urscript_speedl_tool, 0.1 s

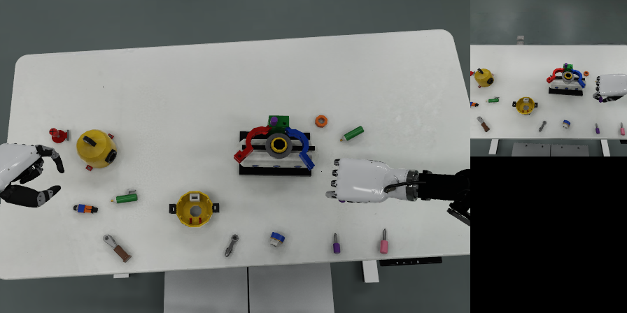R 221 851 178, -14 96 -26, -96 -7 26, 13, tips -41 131 185, -46 166 205, -49 122 151, -69 128 142, -89 134 133. L -320 740 190, 65 76 -1, 11 -9 99, 23, tips 37 99 198, 41 158 210, 44 111 155, 65 115 148, 87 119 142. Camera 959, 0 95 30, 100 0 0

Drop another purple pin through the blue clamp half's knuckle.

speedl(in_tool([0.002, 0.015, -0.057, -0.10, 0.05, 0.13]), a=5) # right
rq_move(255) # right
set_thumb([0.000, 0.000, 0.000]) # right
set_index([0.000, 0.000, 0.000]) # right
set_middle([0.000, 0.000, 0.000]) # right
set_ring([0.000, 0.000, 0.000]) # right
set_little([0.000, 0.000, 0.000]) # right
speedl(in_tool([0.000, 0.000, 0.000, 0.00, 0.00, 0.00]), a=5) # left
rq_move(193) # left
set_thumb([0.000, 0.000, 0.000]) # left
set_index([0.000, 0.000, 0.000]) # left
set_middle([0.000, 0.000, 0.000]) # left
set_ring([0.000, 0.000, 0.000]) # left
set_little([0.000, 0.000, 0.000]) # left
